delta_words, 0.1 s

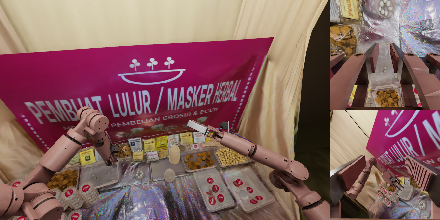R 91 379 392, -88 -13 46, 28 65 71, 68. L -244 684 430, 9 99 5, 10 4 -99, 21. Base. Camera 833, 0 63 77, 100 0 0

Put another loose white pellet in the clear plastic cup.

R right 0 open 1 L left 32 down 41 away 4 cw 4 tipleft 3 open 2 B500500499
